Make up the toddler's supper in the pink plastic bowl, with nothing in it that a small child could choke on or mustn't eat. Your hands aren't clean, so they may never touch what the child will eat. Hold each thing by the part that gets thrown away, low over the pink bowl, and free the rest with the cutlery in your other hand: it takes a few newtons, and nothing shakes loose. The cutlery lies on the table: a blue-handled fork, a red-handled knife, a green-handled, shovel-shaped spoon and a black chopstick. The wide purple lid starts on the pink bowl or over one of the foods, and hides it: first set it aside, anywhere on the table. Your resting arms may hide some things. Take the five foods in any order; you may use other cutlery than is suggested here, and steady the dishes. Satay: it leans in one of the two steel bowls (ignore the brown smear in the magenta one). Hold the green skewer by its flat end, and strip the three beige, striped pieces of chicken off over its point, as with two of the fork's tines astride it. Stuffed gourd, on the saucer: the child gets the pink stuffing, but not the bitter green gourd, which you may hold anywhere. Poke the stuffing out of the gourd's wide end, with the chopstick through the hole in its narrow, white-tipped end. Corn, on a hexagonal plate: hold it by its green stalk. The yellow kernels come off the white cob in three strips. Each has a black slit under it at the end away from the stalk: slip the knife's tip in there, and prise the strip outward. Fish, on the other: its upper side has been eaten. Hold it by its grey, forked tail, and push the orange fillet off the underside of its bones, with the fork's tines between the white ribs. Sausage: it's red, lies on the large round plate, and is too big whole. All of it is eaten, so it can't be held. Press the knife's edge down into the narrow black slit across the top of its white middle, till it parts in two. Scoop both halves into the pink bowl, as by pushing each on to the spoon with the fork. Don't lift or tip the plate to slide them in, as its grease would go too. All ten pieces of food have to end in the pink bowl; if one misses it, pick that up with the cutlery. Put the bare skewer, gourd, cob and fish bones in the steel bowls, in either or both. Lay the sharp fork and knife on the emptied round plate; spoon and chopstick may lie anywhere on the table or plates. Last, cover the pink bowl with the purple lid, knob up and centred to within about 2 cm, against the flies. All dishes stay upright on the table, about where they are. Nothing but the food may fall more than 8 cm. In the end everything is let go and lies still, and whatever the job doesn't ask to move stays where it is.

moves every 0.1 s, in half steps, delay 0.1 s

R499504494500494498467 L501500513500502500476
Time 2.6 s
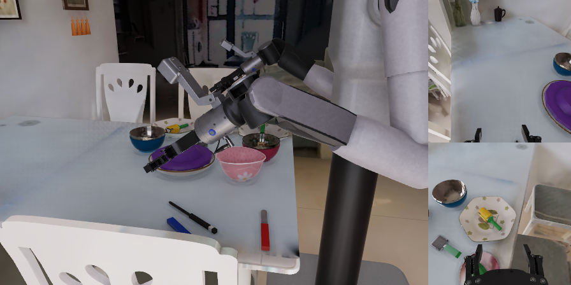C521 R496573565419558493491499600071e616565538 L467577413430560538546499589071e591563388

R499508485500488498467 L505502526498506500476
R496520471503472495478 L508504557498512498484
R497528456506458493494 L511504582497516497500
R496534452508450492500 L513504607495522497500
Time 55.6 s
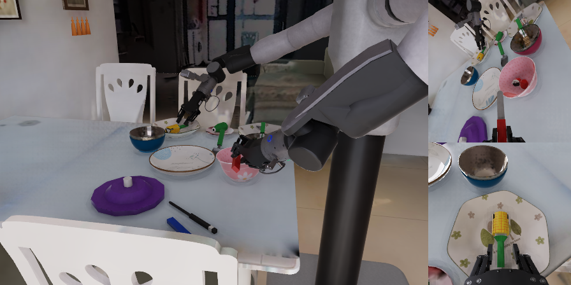C521 R466602558450567445425498566034e570524574 L512579423460548578572569494015e583490340

R502514498
R502510498
R504508499500500500465
R504508499500500500465
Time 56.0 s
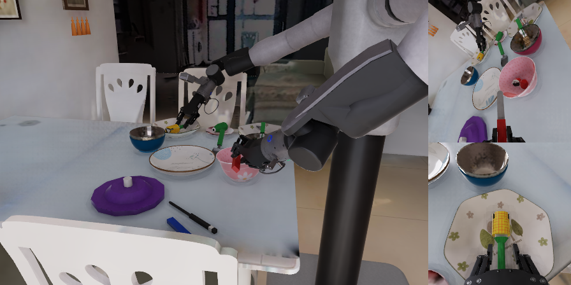C521 R466604558450567445425498566029e568525572 L512579423460548578572569494015e583490340

R504508501500500498477
R502506502500500498488
R502504502500500498488
R504504501500500500488
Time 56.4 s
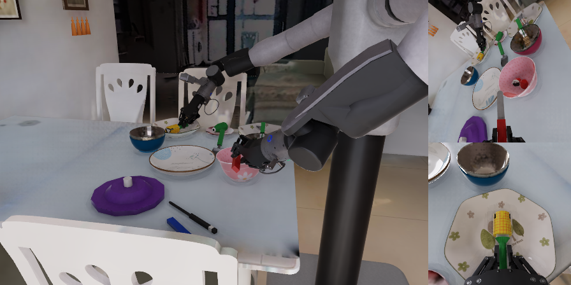C521 R466605557450567445425498566012e568526572 L512579423460548578572569494015e583490340

R504504501
R504504501
R503504503
R503504503
R504504501
R504504501
R504504501
R503504503
R503504503
R502504502
R502504502
R503504503
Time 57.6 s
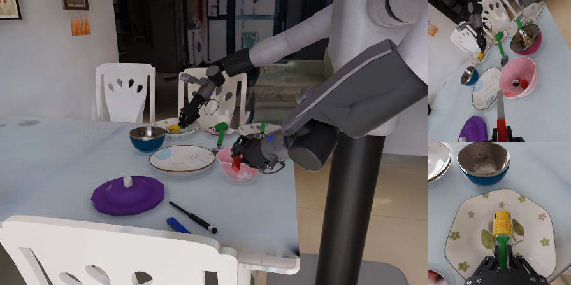C521 R466605557450566445425498566012e568526572 L512579423460548578572569494015e583490340

R502504500
R502504500
R502504500
R503504503
R503504503
R502504502
R502504500
hold
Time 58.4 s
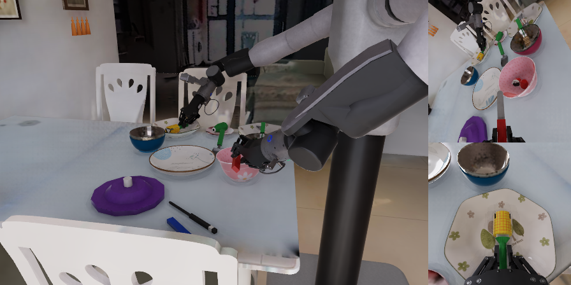C521 R466605557450566444425498566012e568526572 L512579423460548578572569494015e583490340

hold
R502488500 L500510508
R502474500 L502518517
R505450497 L509522533
R506436491502498500490 L511524543
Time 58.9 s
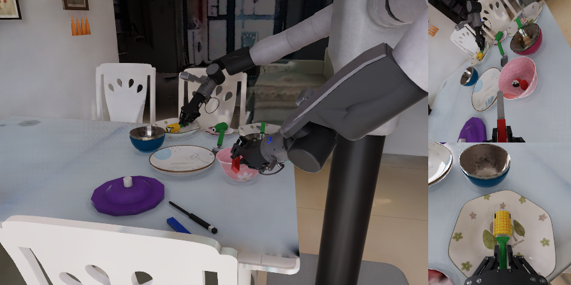C521 R467602557451567445425499566012e570524574 L512581425460548578571570494015e581491340

R520446463500492498490 L509514545
R534460440497486497490 L508504537
R552472413495480495490 L504500519
R563478401496480491490 L503500507
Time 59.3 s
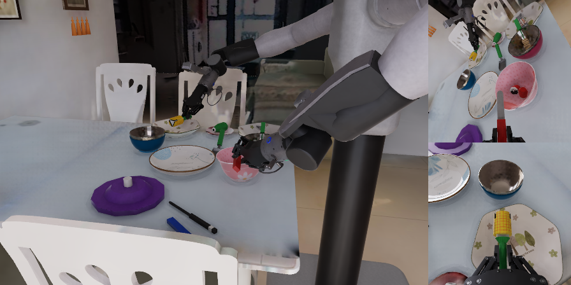C521 R472593548456568441421502561012e576519580 L513583432460548578571570493015e577493341

R564478393496478491490
R564478393495478493490e523506509
R564478393495478493490e518510504
R567478390493478492490
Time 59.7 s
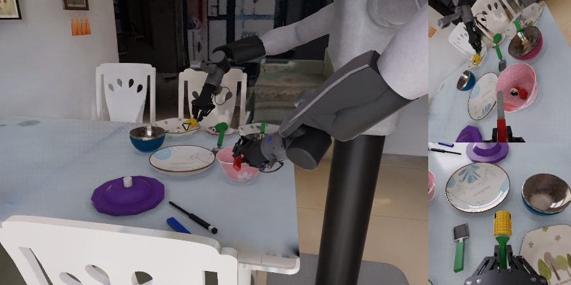C521 R485589527470568434413509549012e580518583 L513583432460548578572570493015e577493341

R567478392495478493490
R566478394495478493490
R567480392496478491490
R565480389494478490490
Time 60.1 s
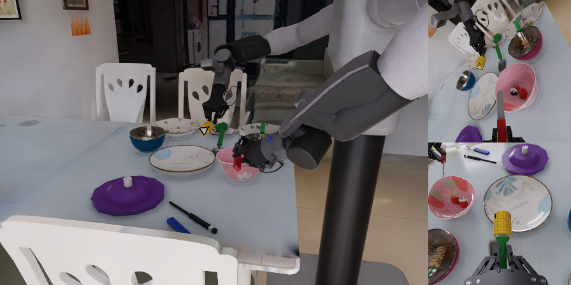C521 R499586505484568428408516535012e581520582 L513583432460548578572569493015e577493341

R566482387493476492490e481526482
R567486388495476493490e477532474
R564492393493478492490
R556496404493480492490
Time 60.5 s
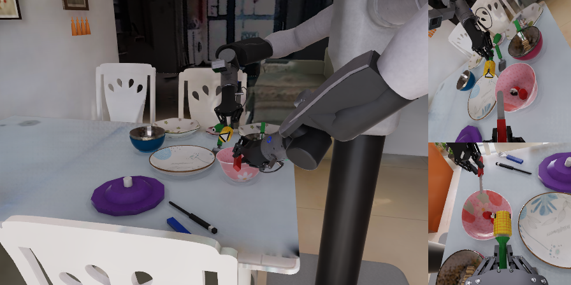C521 R512583483500566425405523520012e577524579 L513583432460548578572569493015e577493341

R539502435497488495490
R528500457498492498490
R513500480
R506500491
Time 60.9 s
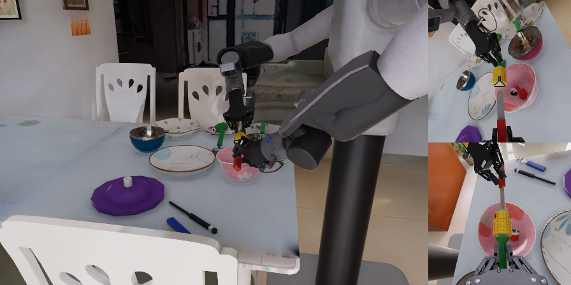C521 R518583472508564424404526512012e573527575 L513583432460548578572569493015e577493341

hold
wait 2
L500502508498502498490
L501504515497502495490
L500500516
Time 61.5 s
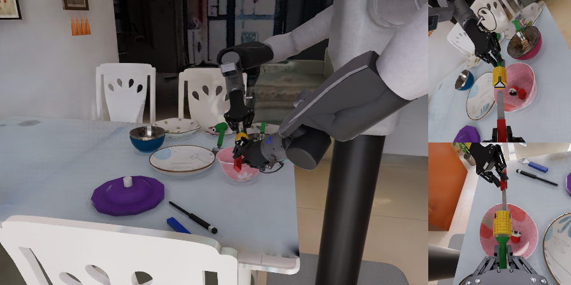C521 R519583471508564424404526511012e573527575 L514584433461550578573568493015e577494341

L497496516
L495500513
L495502513
L495500513
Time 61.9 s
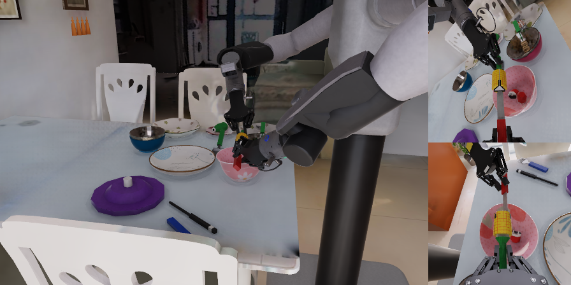C521 R519583471509564424404526511012e573527575 L513584436462550578573567492015e575495341

L497500514
L492504510
L489508506
L486508489
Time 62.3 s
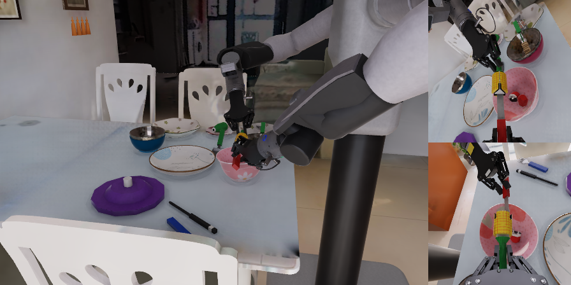C521 R519583471508564424404526511012e573527575 L513585438462550578573567492015e573496341

L487506477
L491502467
L492500461
R498500500500500510490 L500492471
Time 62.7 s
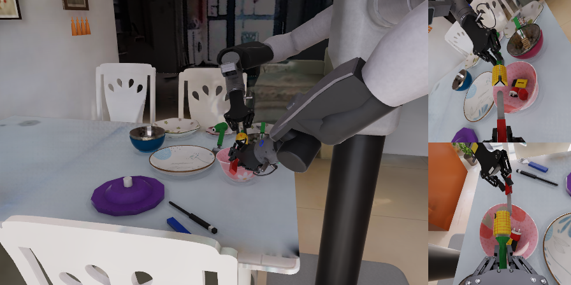C521 R519583471508564424404526511012e573527575 L511586434462550578573567492015e573496341

R498500500502500519490 L509484486499500504490
R502500502504500536490 L522472493
R502500500507500553490 L528464492501500504490
R510500500506498559490 L520476502
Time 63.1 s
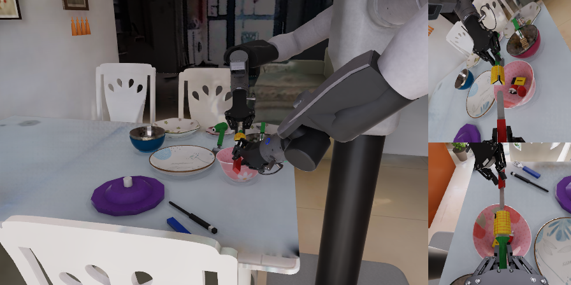C521 R518583471494566426401504512012e577526577 L514583430461549578572569492015e578493341

R513500499506498559490 L509490516
R512502501508500557490 L503496513
R515502499506500557490e554510514 L503498507
R515502499506498557490e553514510
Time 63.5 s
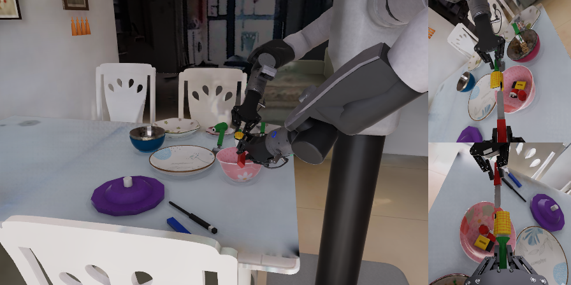C521 R517582471464561429410458510012e587526582 L516581432461549578571570492015e580491340

R515506499505500552490
R513506499504500538490
R513510499503500523490
R504504501502500511490
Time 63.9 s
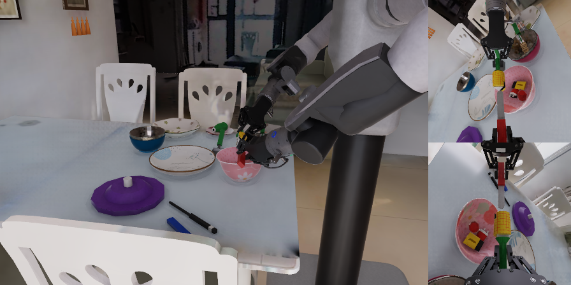C521 R518582471445547431430429508012e594528583 L516581432461549578571570492015e580491340

R506504501
hold
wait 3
L501500506
L502500511500498498490
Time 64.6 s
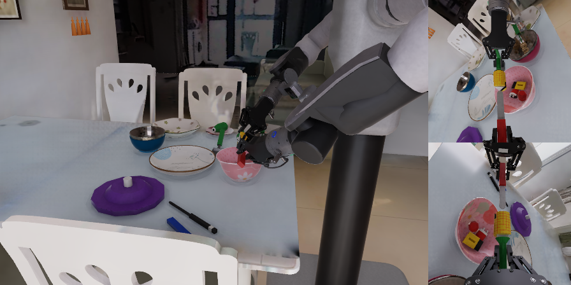C521 R519582471444546431431428507012e595528583 L516581432461549578571570492015e580491340

L503498513
L503498513
L506498511
L508496510
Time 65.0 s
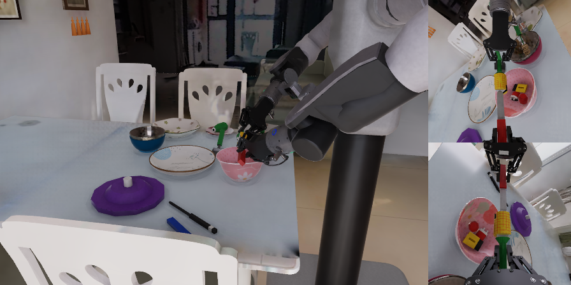C521 R519582471444546431431428507012e595528583 L516580435460549578572569493015e580492341

L508496510
L506496511
L508494508
L512490503
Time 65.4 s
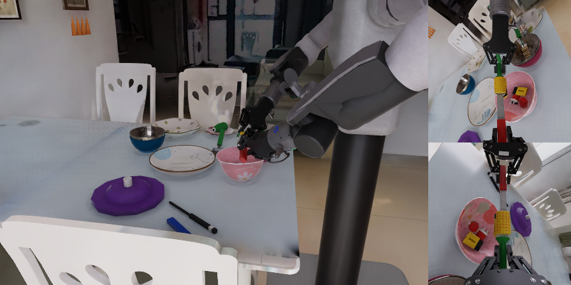C521 R519582471444546431431428507012e595528583 L517579437460549578572569493015e580492341

L511490488
L506492475
L499498465
L494502460
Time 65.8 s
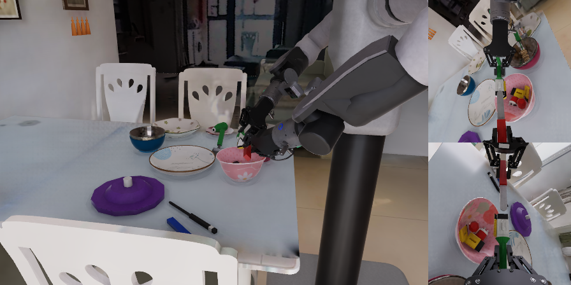C521 R519582471444546431431428507012e595528583 L519578434461549578572569493015e583490340

L492504472497500493490
L493504486497500487490
L491504496496500472490
L488506497495500458490
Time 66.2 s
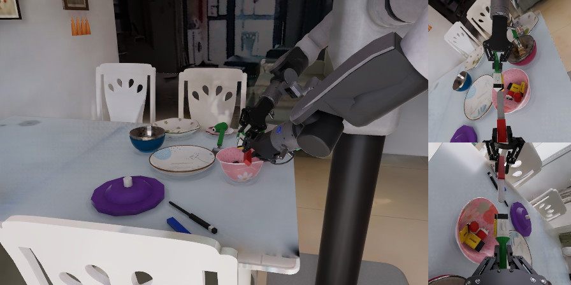C521 R519582471444546431431428507012e595528583 L519579430466553577579561492015e584489340

L482502500496500454490
L482504500494502452490
L482504498495502450490
L480502500495502450490
